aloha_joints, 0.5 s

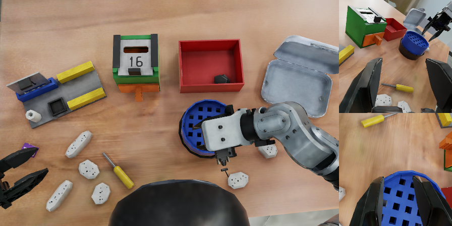R joints -41 -63 24 -36 27 33 61, 208 -48 124, -1 72 -70, 98 15 14, 31. L joints 39 63 47 -6 -72 20 -80, 166 248 176, 53 -83 -16, -74 -54 40, 50. Camera 113 16 689, 25 -1 -97, -4 -100 0
[0.679, 1.100, 0.816, -0.102, -1.258, 0.350, -1.392, 0.61, -0.716, -1.107, 0.418, -0.628, 0.473, 0.580, 1.065, 0.38]

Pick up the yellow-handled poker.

[0.679, 1.100, 0.816, -0.102, -1.258, 0.350, -1.392, 0.61, -1.184, -0.624, 0.924, -0.330, 0.008, 0.252, 1.088, 0.39]
